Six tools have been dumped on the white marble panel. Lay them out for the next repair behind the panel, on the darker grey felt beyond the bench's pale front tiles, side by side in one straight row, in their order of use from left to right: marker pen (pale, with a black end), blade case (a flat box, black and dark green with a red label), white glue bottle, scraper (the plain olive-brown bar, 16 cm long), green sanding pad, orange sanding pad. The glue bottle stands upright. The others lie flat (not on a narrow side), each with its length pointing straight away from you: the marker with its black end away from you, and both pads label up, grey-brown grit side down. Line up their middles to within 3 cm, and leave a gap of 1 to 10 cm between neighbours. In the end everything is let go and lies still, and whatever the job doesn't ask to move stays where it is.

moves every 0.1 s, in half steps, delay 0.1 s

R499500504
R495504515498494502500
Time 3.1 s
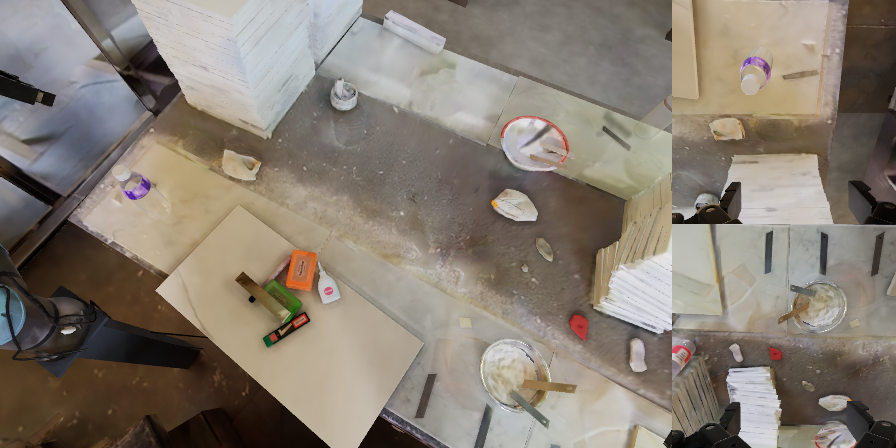C566 R609623234527587542412505547088 L365627370522588542411501546087

R492510535497488503500
R484516557493480506500
R474524584492472508500
R460534612488462511500
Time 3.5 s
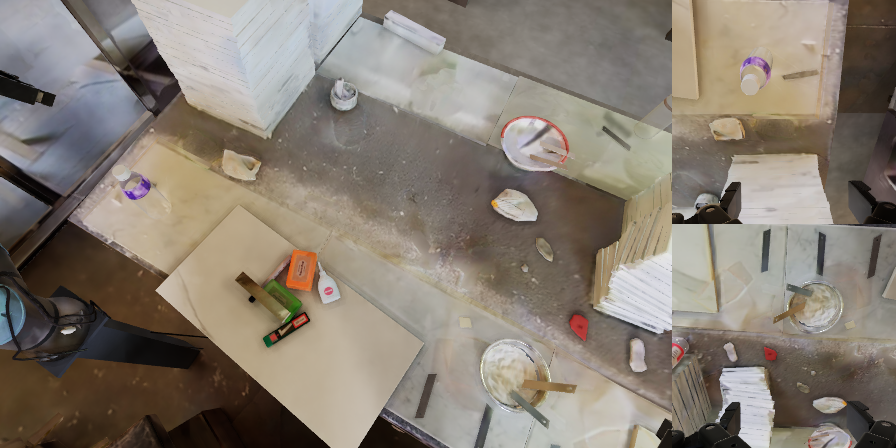C566 R608624237524588542410504543088 L365627370522588542411501546087

R441546639484454512500
R418558662482448512500
R392574683478442511500
R359590700476436510500
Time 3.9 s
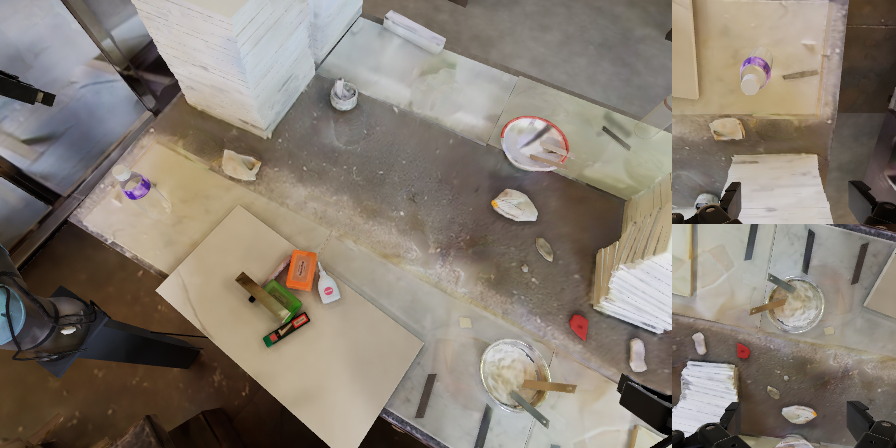C566 R602629252512591540403501526088 L365627370522588542411501546087

R382574656481450506500
R353586663479446505500
R316600665476442503500
R347582631482454500500
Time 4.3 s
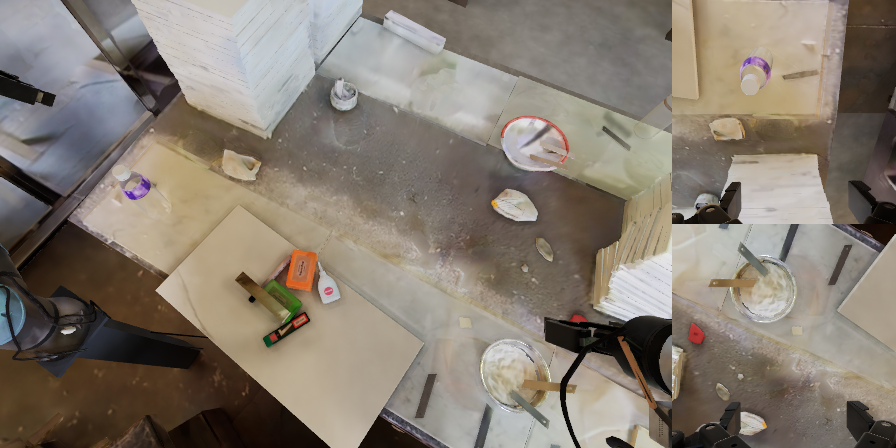C566 R587639273500594533400499502088 L365627370522588542411501546087

R306602639479448499500
R266620635477442497500
R304600604481454496500
R261620602480448494500
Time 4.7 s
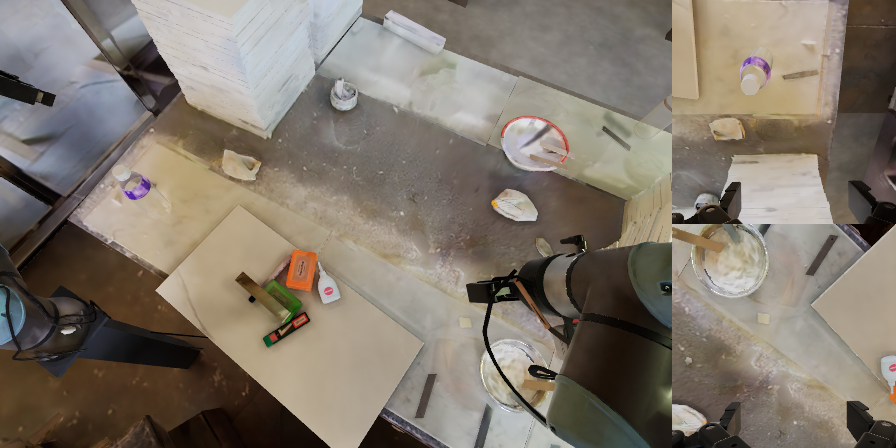C566 R564651291494597523402498480088 L365627370522588542411501546087

R319590568485462495500
R275610564484454493500
R235632550482448492500
R279610538486458493500
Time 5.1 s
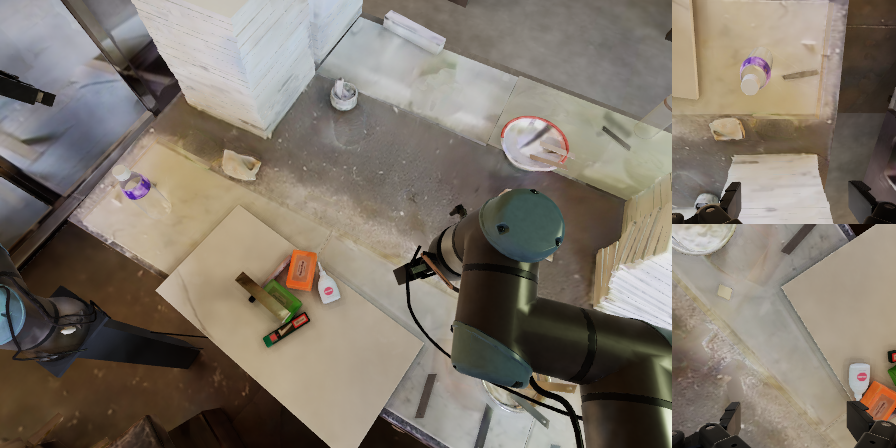C566 R539664301492599514408498462088 L365627370522588542411501546087

R246628521483452489500
R313594510488466492500
R283610494488460491500
R261622477487458489500
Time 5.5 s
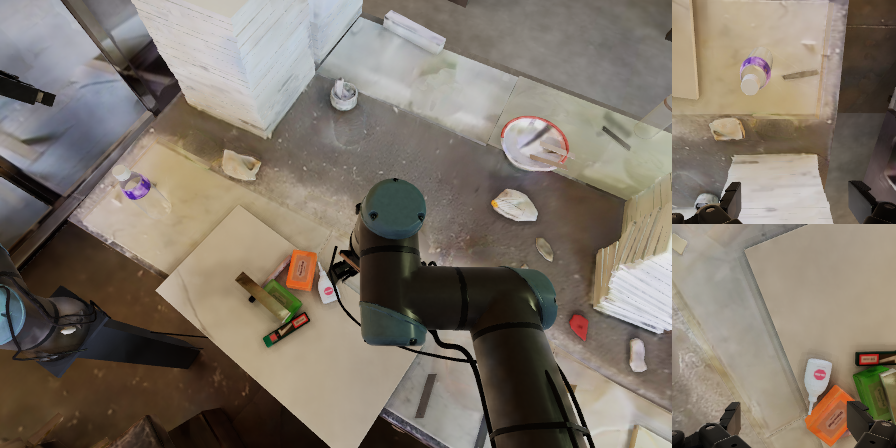C566 R510678304493600507416498445088 L365627370522588542411501546087

R306600477491466490500
R295610463491464488500
R300610451491464490500
R307608444493464489500
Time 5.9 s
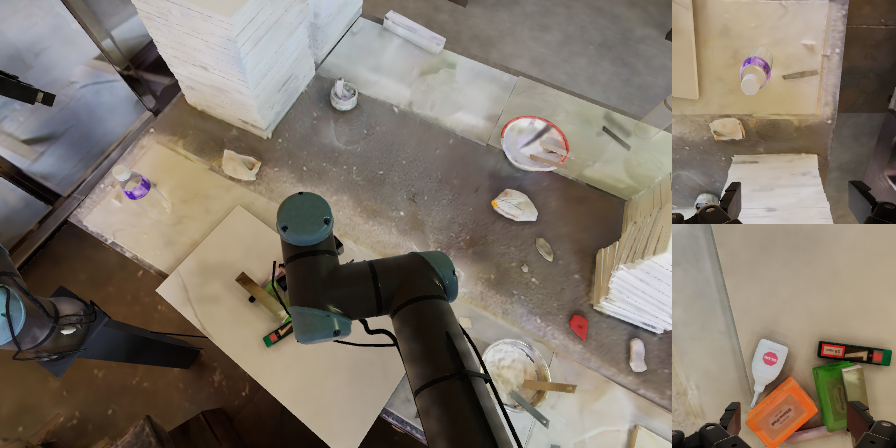C566 R485691301497600501426499433088 L365627370522588542411501546087

R329596443493468489500
R370574452496476493500
R414550466497484495500
R450530481499492496500
